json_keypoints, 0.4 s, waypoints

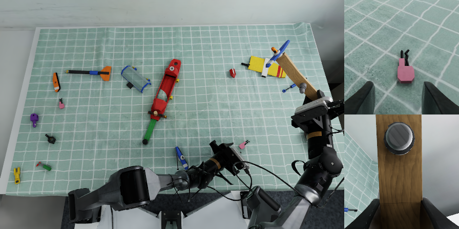R 291 -425 315, 95 -24 -18, 3 -51 86, 30. L 191 -247 45, 49 -71 -50, -82 -57 -1, 38. Camera 6 0 928, 36 -1 -93, -2 -100 0
{"right": {"points": [176.3, -396.4, 336.9, 289.8, -412.8, 293.6, 291.5, -438.2, 336.5]}, "left": {"points": [131.8, -161.9, 104.7, 167.4, -263.4, 44.3, 214.9, -230.8, 45.0]}}

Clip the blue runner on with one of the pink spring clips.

{"right": {"points": [176.5, -396.3, 337.1, 290.2, -416.0, 299.3, 291.5, -434.8, 331.2]}, "left": {"points": [131.0, -173.5, 95.0, 166.6, -274.7, 34.3, 213.1, -242.8, 34.5]}}
